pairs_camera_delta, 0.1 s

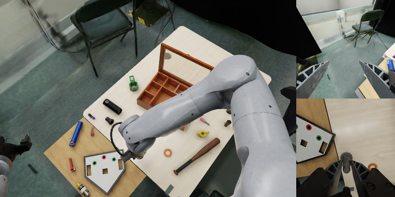R -36 222 827, 0 46 89, 79 -54 28, 18. L -515 157 810, -22 -39 90, 97 -20 15, 78. Camera 902, 0 -47 -88

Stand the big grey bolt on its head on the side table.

R: position x=-21 y=-7 z=+8 rotation rx=+0.0 ry=+4.2 rz=+7.8 grip=-18
